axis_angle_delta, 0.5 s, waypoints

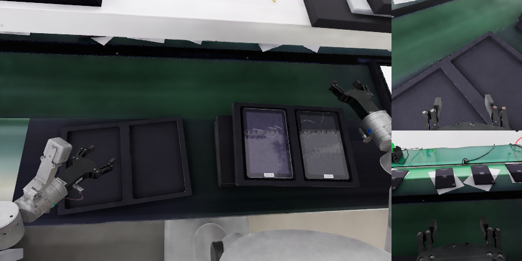R 471 -321 265, 94 0 -33, 0 -100 -1, 71. L 304 408 121, 67 -47 -58, -52 -85 8, 71. Camera 157 198 753, 33 -12 -94, -5 -99 11

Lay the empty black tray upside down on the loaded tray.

right position: 0.0 0.0 0.0; rotation: 0.51 0.41 -0.76 0.1
left position: -1.0 6.8 -1.0; rotation: 0.20 0.25 0.95 14.9
